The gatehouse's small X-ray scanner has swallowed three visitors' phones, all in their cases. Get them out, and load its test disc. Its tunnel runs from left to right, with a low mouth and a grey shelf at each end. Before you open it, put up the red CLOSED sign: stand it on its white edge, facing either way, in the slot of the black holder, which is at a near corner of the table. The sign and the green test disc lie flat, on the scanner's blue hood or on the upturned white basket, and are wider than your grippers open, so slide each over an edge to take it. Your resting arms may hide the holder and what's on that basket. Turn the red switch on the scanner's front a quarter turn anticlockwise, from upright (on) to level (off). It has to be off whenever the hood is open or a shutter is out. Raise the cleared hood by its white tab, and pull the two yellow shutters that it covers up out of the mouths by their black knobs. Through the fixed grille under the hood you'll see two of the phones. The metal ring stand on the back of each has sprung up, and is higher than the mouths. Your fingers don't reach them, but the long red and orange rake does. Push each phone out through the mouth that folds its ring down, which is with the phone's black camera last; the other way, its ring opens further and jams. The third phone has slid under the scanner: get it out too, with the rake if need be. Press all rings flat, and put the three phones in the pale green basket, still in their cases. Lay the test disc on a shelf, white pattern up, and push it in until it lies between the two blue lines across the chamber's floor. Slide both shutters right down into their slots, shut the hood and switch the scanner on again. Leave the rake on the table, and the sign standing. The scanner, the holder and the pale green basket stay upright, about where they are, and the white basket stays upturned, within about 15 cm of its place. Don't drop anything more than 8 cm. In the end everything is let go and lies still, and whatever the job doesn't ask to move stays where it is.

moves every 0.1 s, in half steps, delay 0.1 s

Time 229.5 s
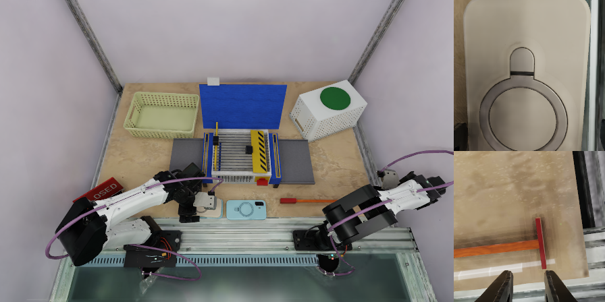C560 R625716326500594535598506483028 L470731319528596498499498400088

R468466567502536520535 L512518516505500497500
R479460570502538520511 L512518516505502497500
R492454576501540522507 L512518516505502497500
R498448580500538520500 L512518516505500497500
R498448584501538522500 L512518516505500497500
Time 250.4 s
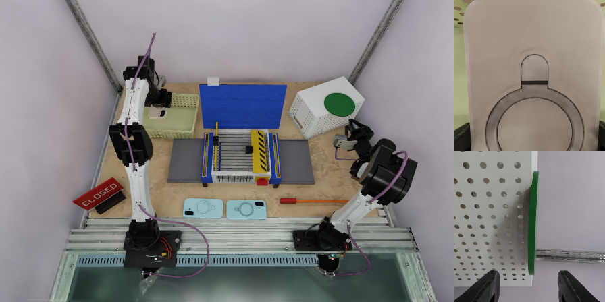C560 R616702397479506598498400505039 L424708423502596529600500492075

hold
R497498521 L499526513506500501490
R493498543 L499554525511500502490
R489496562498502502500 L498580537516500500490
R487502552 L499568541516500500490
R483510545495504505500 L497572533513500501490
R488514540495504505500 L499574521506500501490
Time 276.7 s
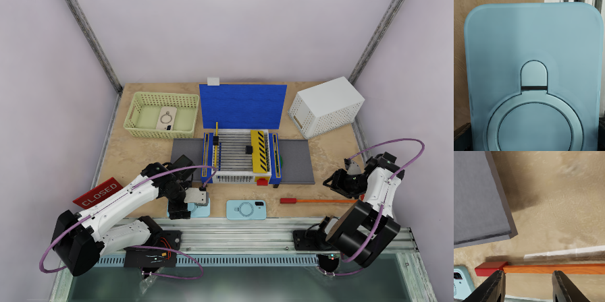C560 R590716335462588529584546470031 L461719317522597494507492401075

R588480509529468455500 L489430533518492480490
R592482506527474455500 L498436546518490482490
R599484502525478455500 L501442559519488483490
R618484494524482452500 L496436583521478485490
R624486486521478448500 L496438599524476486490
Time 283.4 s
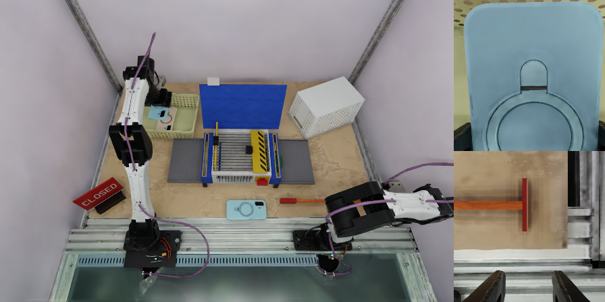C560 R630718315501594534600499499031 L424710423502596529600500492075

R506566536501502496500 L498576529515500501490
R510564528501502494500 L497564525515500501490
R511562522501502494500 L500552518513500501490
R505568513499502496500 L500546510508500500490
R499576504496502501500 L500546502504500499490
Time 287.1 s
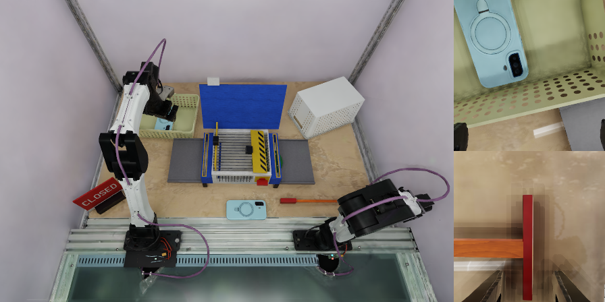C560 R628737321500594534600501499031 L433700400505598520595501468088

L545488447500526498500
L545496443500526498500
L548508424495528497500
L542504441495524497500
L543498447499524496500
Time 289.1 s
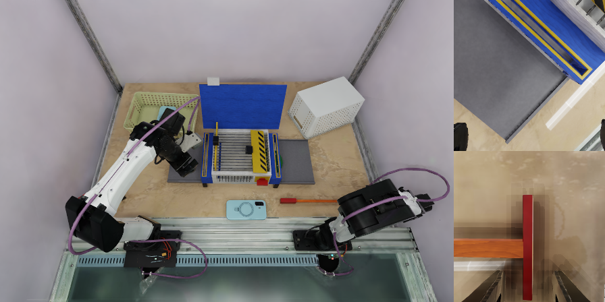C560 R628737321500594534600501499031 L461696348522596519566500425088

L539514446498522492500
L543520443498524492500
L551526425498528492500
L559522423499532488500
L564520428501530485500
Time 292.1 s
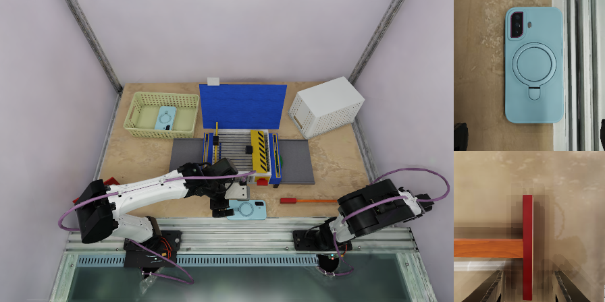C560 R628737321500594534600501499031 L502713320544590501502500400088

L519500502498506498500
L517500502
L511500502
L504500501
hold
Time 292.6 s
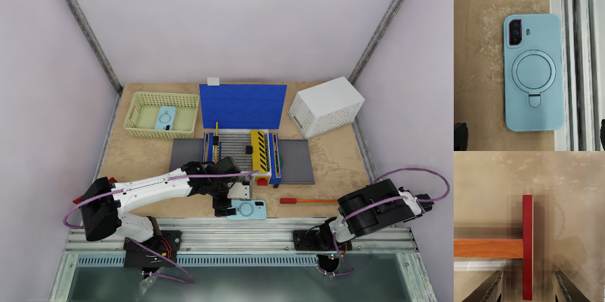C560 R628737321500594534600501499031 L504713320545589499499499400088

hold
hold
hold
R498502498500500500469 L517524502502496510500
R498502498500500500469 L534548505502492518500
R498502498498500500483 L539554508505488521500
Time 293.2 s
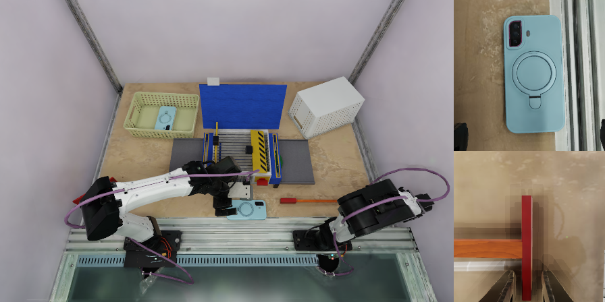C560 R628737321500594534600500499011 L505714320544590499499499400088

L546558502504490520500
L552552503507492515500
L552542503507494511500
L531550501504496509500
L506552499504494509500
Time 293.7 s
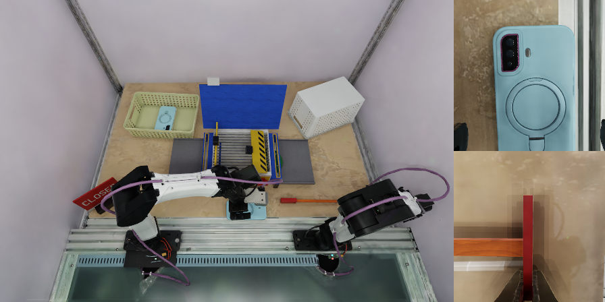C560 R628737321500594534600500499004 L515726320533594499499499400088

L494544501503494505500
L487542499503494505500
R484484493497500507497 L482544494502496508500
R469468491495500513497 L480546494502496508500
R475442487494500510497 L480546494502496510500
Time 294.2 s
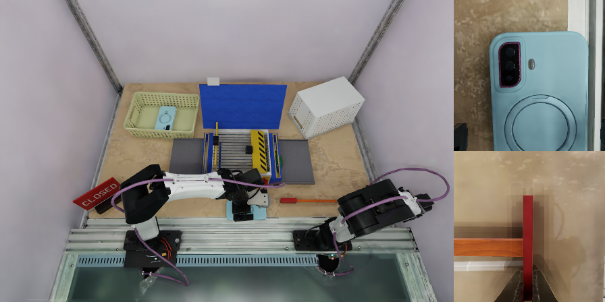C560 R628737321500594534600501499004 L517731321533594500500500400088

R485418489493500506497 L478546493500496510500
R510396498496500491497 L480536492502496510500
R519392504496498482497 L480528492502496508500
R520394506495496479497 L480522492502496508500
R509424504497498486497 L480520492502496508500
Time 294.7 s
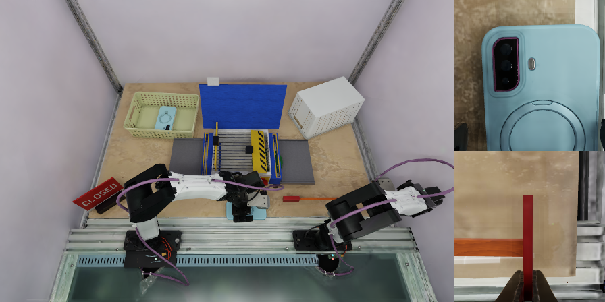C560 R630724320505595530600495500004 L517735321533595500500500400088

R507422505496498484497 L478520493500496508500
R503416505496498480497 L478520493500496510500
R506408509497496478497 L480516492500496508500
R512398516499500478497 L487510495501498506500
R513400520500504484497 L489506496
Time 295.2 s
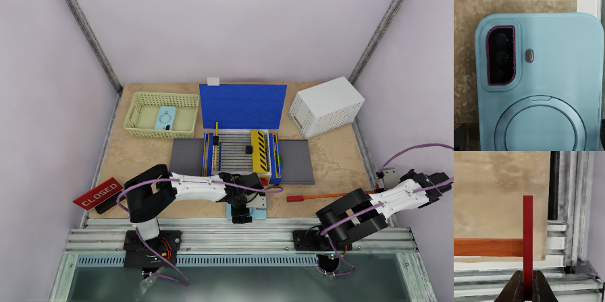C560 R632711322516595528598482504004 L515737320530595500501500400088

R514398524499508486497 L494502499
R507422515500508492497
R518440527501510496497
R527454539502512500497
R540446559503512497497
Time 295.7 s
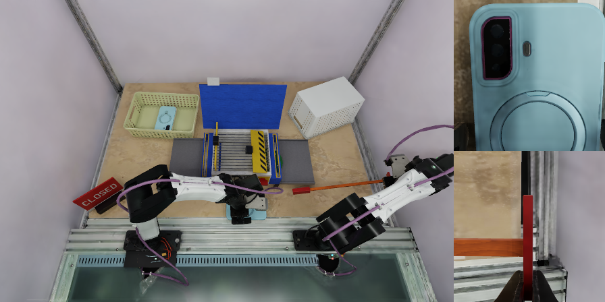C560 R635697328524593528597474503004 L515738320529596501502501400088

R539446553507512494497
R526462560509512494497
R513482569510510498497
R510494588512506499497
R516488570512506497497
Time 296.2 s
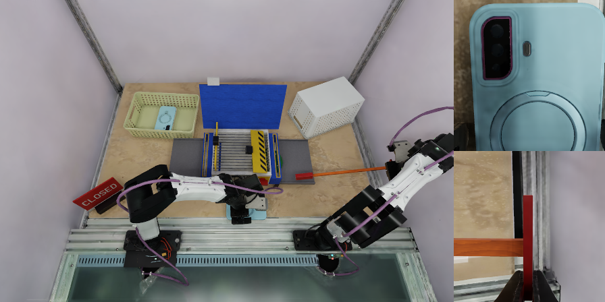C560 R638695339523594527597476501004 L515738320529596501502501400088

R516492570516508496497
R510498572518506500497
R504508581521504501497
R505508569519502502497
R501516551515502505497
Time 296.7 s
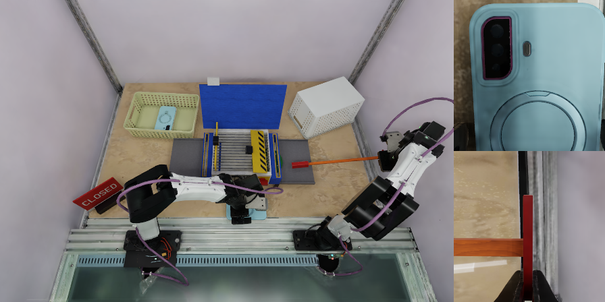C560 R637700351521593529598479500004 L515738320529596501502501400088

R495522534512502508497
R490530527508500508497
R489528523508500508497
R491520523510498506497
R495512522510500506497
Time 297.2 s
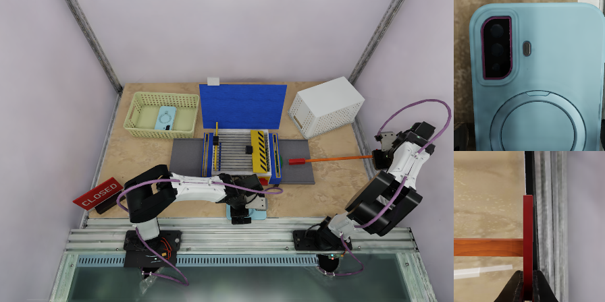C560 R636707354518594530598482498004 L514738320529596501502501400088

R495508522509498504497
R495508522509498504497
R492510520508498506497
R492510520508498506497
R494506520507498505497
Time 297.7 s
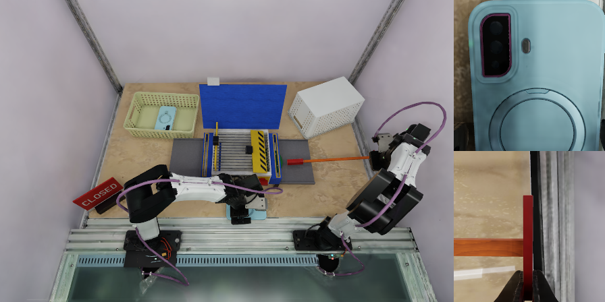C560 R635710355516594530599484498004 L514738320529596501502501400088

R496502517509498504497
R497496515509498504497
R497494515509500502497
R497492513509500502497
R499492513509500502497
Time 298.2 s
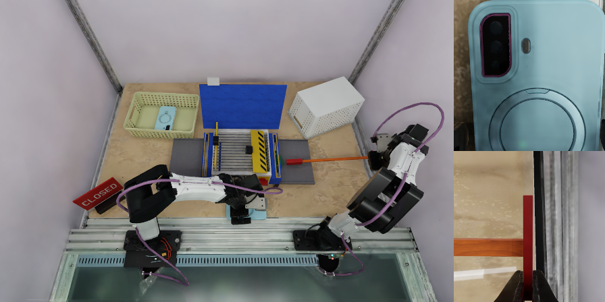C560 R635712356515594530599484498004 L514738320529596501502501400088

R498492511507498503497
R498494509
R499494504
R502494502
R502494502
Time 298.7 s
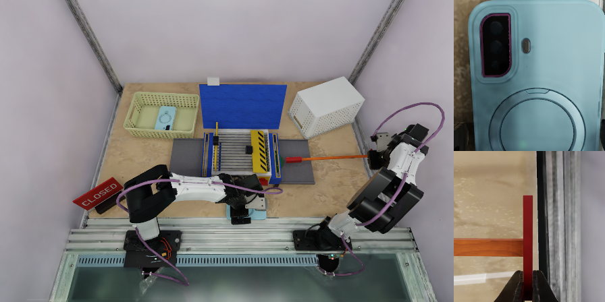C560 R634711357513594533599486499004 L514738320529596501502501400088

R504496501
R504496501
R504496501
R504496501
R504496501
R504496501
R504496501
R505506505503500497497 L500500502500500500492
R508516508505500495497 L500500500500500500492
R501530506 L500500502500500500484
R491546496498500500497 L502500500498500498484
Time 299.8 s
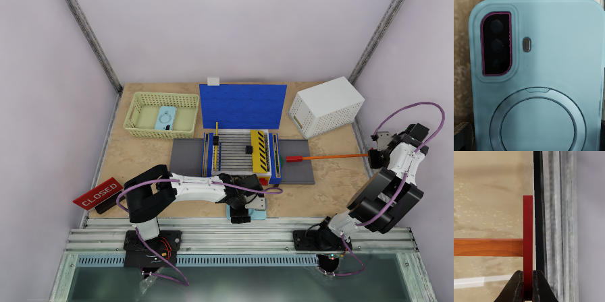C560 R635711359515592535599484498004 L514738320529596501502501400079

R487544489495500503497 L502500500498500498484
R490530492 L504500499500500498484
R478522493496504501497 L490484492497500505492
R461522492496506501497 L477468489494500512492
R444522490494506501497 L473438490494498512492
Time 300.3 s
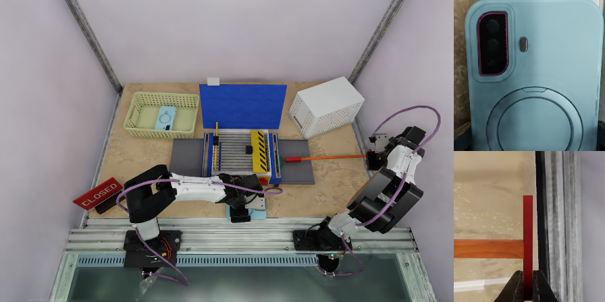C560 R634715359514593535599486498005 L513738319528596501502500400075

R440512489496506499497 L476410493494496512490
R448506487497506497497 L484392485
R454508486497508497497 L495382479502498498490
R460510484495508497497 L491384469503500495490
R460512484495506497497 L481392463
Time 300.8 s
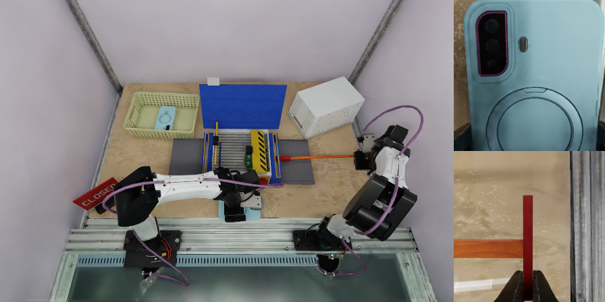C560 R623716359513593535599487498005 L507725316519598497503496400075

R460510486495504497497 L474398467503502497490
R460512484 L467400473
R472512484495504497497 L480422484505498497490
R471514482495504497497 L480420500507494494490
R469512480495504497497 L476416514508490492490
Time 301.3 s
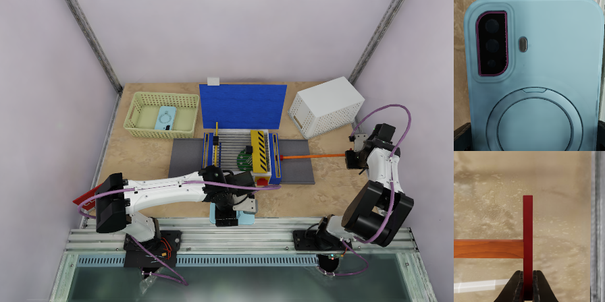C560 R617715360513593535599487498005 L500711309517598495501495400075

R463512482495504497497 L474406522510488490490
R459512483495502497497 L472398539511484485490
R459514483493502497497 L471402554511478483490
R459514481493502497497 L469410562511476485490
R471514480493502497497 L470416568511476487490
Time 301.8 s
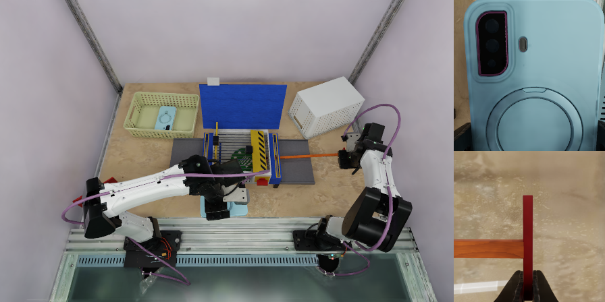C560 R610715361513592536599486499005 L492698313520598499510497401075

R485514477493504497497 L471418570513476487490
R496516474493506497497 L472418574515476486490
R499516476491506498497 L481438553514486489490
R499516476491504498497 L480438556514486489490
R499514476493504497497 L475440561516484488490
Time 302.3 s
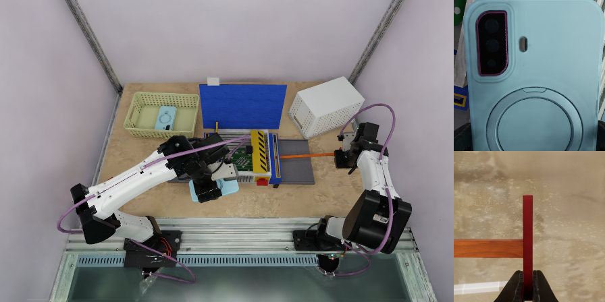C560 R607715361513592536599487499005 L485688324523597505528498404075

R497512478493502497497 L470432574518478488490
R498510484495500497497 L481442562516484488490
R500508490495498497497 L481444562516484488490
R503508493495498497497 L476448567514482491490
R503506493495498497497 L469444581516476490490
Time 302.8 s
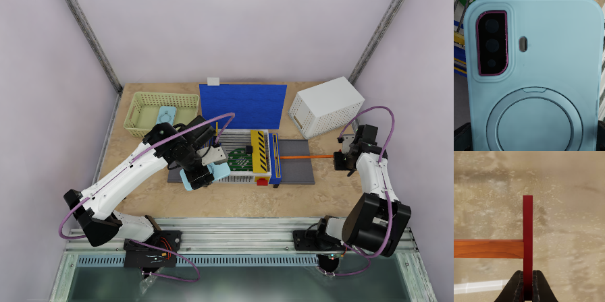C560 R606716359513593536599487497004 L478681333524596512542501409075

R503506495495498497497 L478454568515482493490
R503506495495498497497 L480462568513482495490
R503506495 L475468573511480495490
R503506495 L467464589511474495490
R503504495 L476466577513480495490
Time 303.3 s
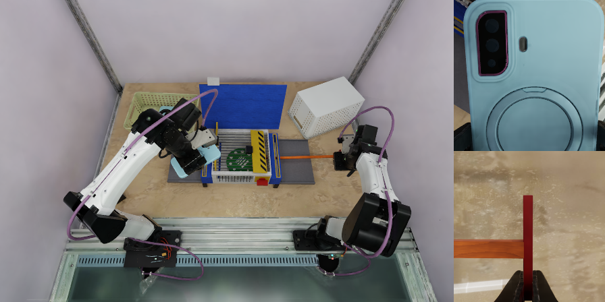C560 R606716359513593536599487497004 L470677344522596518557502418075

R503504495 L478472575512482497490
R503504495 L476480577510482498490
R503504495 L466482594510476498490
R503504495 L473484582512482497490
R503504497 L475488579510484498490
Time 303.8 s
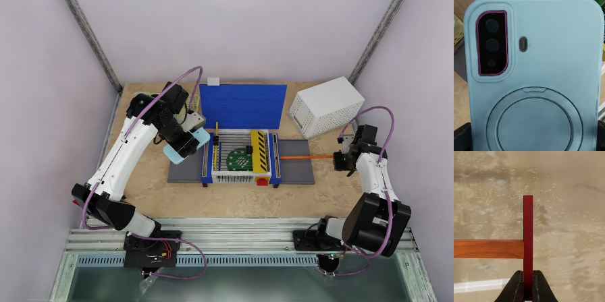C560 R606716359513593535599487497004 L462676357518596520571501430075

R503504497 L473490582512482497490
R503502497 L467492598512478499490
L473492582512482499490
L476496585512484499490
L473500588512482499490
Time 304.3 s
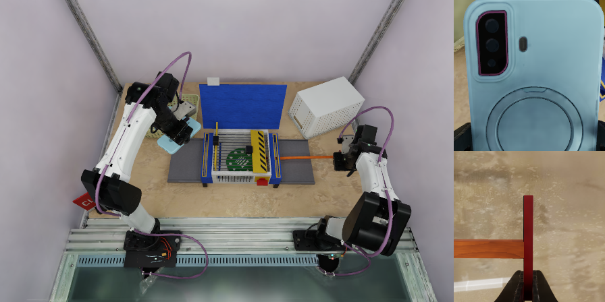C560 R606717359513593534599487497004 L455680367514597518580500440075

L464504602512476499490
L468502587512480499490
L470504587512480499490
L468504587515480501490
L463508599515476501490
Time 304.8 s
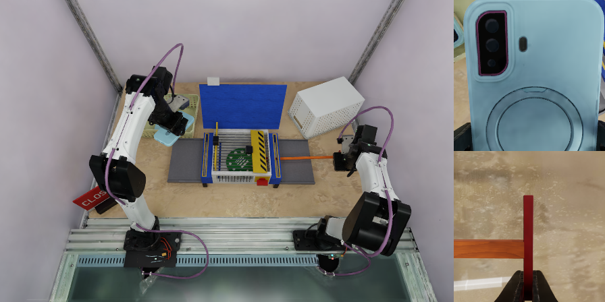C560 R606717358513593534599487498004 L449685377511598515586498449075

L468506585515480501490
L464510588515480501490
L465508590515480501490
L457512602516476500490
L466508586517480502490
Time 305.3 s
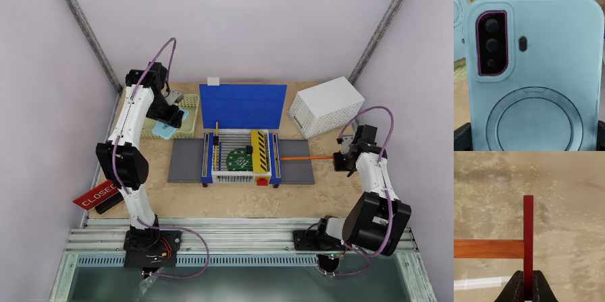C560 R606717358513593534599487498004 L443690388509599514592497460075

L462512584515480503490
L462508586517480502490
L457512600519478502490
L465510580517482502490
L461510583519480502490
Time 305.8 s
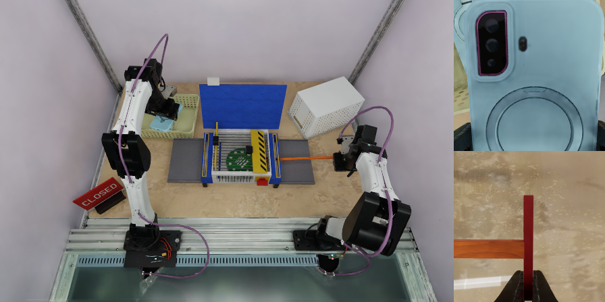C560 R606717358513593534599487498004 L436697400507599515596497471075

L463506590523480503490
L459504601527478502490
L462504595525480503490
L463508582523482503490
L469502573521484503490
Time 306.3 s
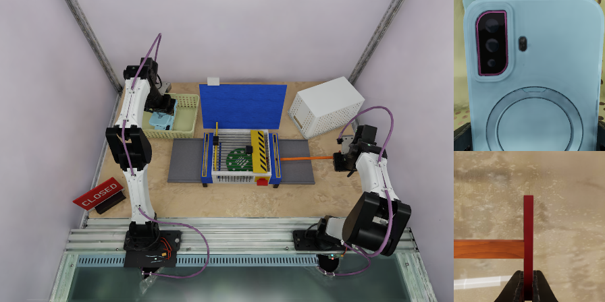C560 R606717358513593534599487498004 L430704410506598518598497482075

L474498565521486503490
L477496563522488505490
L478494556522490505490
L479492554522490505490
L479492554519492504490
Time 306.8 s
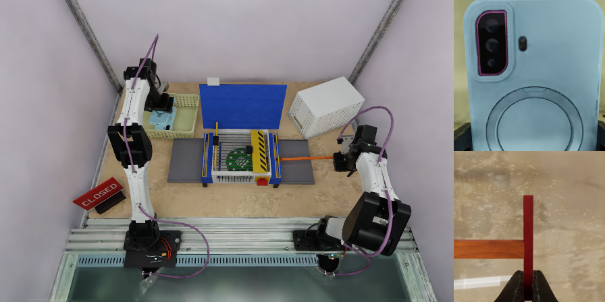C560 R606717358513593534599486498004 L427708415505598521599498488075

L479496552517492504490
L478498550517492504490
L481492545517492504490
L485482542519494504490
L486482540517496504490
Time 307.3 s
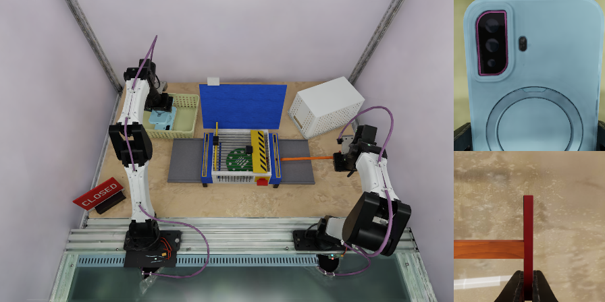C560 R607717358514593534599486498004 L426710418504598522600498490075

L488482538517496504490
L488480538517496504490
L488480536517496504490
L488480536517496504490
L489480533515498505490
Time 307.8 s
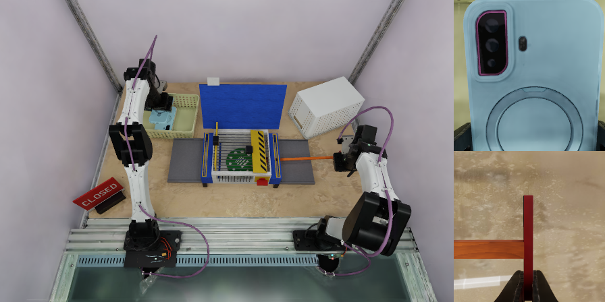C560 R607717358514593534599486498004 L425710419504597523600498491075

L492484526513498503490
L495490515507498503490
L499500504
hold
hold
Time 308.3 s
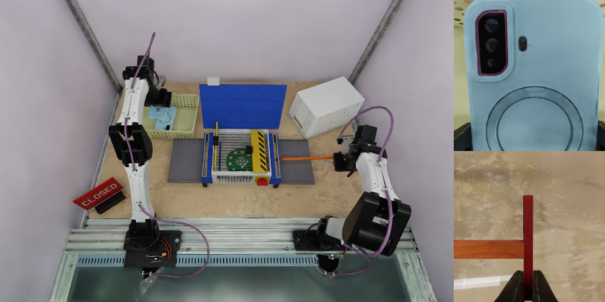C560 R607717358514593534599486498004 L424708423502595530600500493075

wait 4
R506490499500496500497 L500528510504502499490
R516478496500492500497 L501556522510502500490
R518474496500488500497 L500568527513500501490
R534470498500488500497 L502560516513500501490
R546472502502488502497 L500534516516500500490
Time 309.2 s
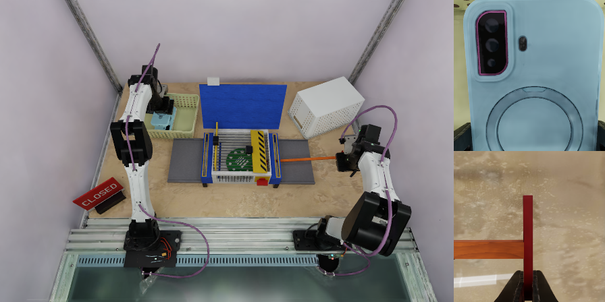C560 R609715357515593533599484500004 L424722423502597525600500493075

R544474506503490503497 L499518513516500500490
R555476508505492505497 L499506506512500499490
R564476512508494506497 L501496504510502500490
R557478516510494506497 L502498498506502501490
R562474519513498505497
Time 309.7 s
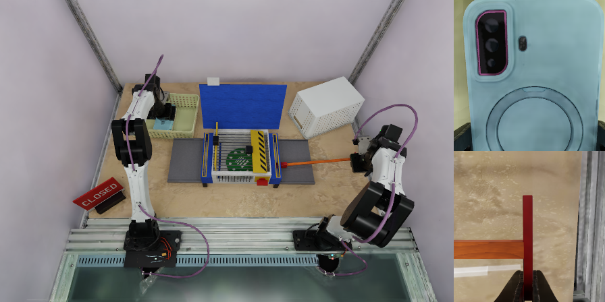C560 R622714355515595528599484502004 L424730423502596527600500493075

R565468524515502505497
R569466525517504504497
R545468529517504504497
R515472529520500506497
R488456521515498511497 L502498498502500500515
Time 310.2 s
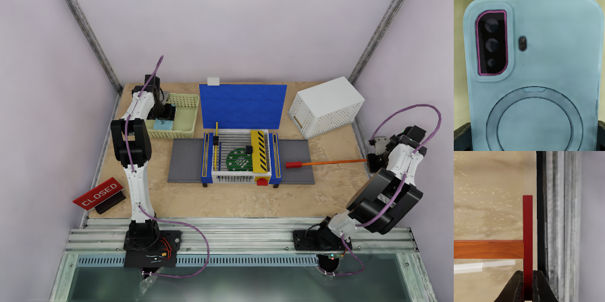C560 R634713353516595526599483500004 L424730423502596529600500493075

R477438509509500514497 L500498498500500500515
R480412511509496512497 L500498498500500500512
R480398513510494510497 L501494496
R476414514513496513497 L501494496
R481420498514494509497 L500484484494500499500
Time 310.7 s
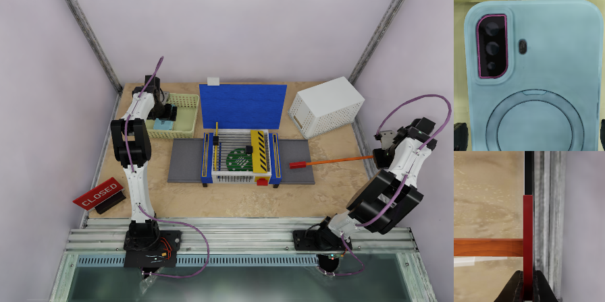C560 R637702353520595524598479503005 L424731423502595530600500493088

R488424482513492505497 L500472473487500499500
R494420475515492501497 L501464467485500499500
R493420461520490496497 L503440469485500499500
R486428448523486493497 L503428469488500501500
R479442451522486497497 L502430471488500501500
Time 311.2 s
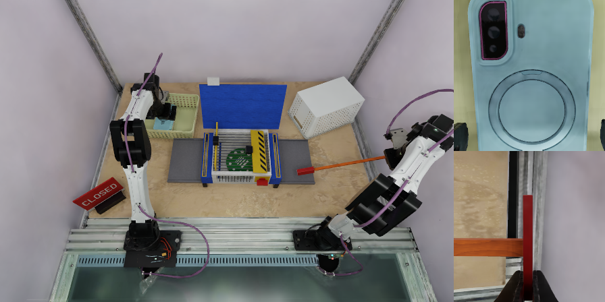C560 R641692346525594522596473508005 L424726421502597526600500493088

R472472449523488501497 L501424475492498500500
R464502451522490507497 L498418482492496500500
R464516459523492513497 L499424486494496499500
R457522475529492510497 L510432481496496499500
R449530491532492507497 L524464470489496498500
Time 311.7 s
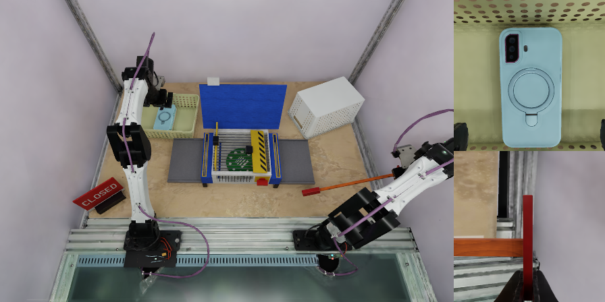C560 R641691329531593521594467510005 L424704422502595532600500493088

R439546495534494507497 L531476464485494499500
R448550504536498512497 L546462459489496498492
R462554513535502517497 L555464451491496498492
R469562519533502521497 L557476434485496499484
R476544528531502520497 L541478444489496498484
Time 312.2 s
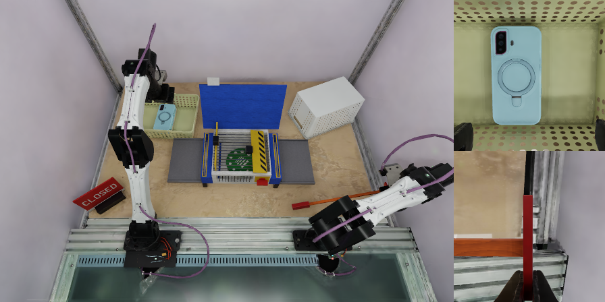C560 R633704319527594521595471509005 L430696417502595531600499494079

R483540535533504521497 L538466442494496499484
R493538543536506525497 L539468438494494499484
R495554542536508531497 L547472428492494500484
R488568540533508536497 L555468424494496499484
R482570539533508536497 L556468422496494499484
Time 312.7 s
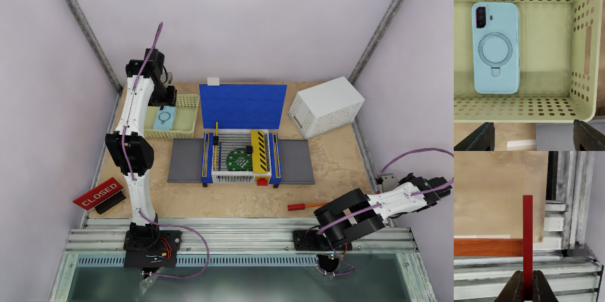C560 R632716317516597520598483505005 L439688407503595530600499495049

R478572538533510536497 L550470423496492499488
R480544539535510527497 L551474425496492501494
R485514544535508517497 L552478429496490501500
R490488547535508509497 L553484427496490501500
R490484547532506507497 L556484430496490501500
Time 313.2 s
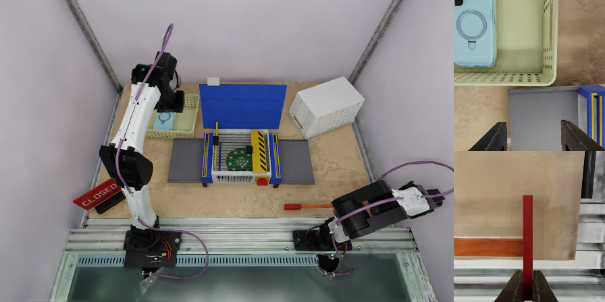C560 R631729315503598520600496502005 L450679393504594533600497496035

R485484544531506509497 L556482432498488500500
R483484545531506509497 L556480438500488500500
R483484541529506510497 L558486440500490500500
R484486538527506510497 L559488442500492502500
R487488532523504509497 L561490445502492502500
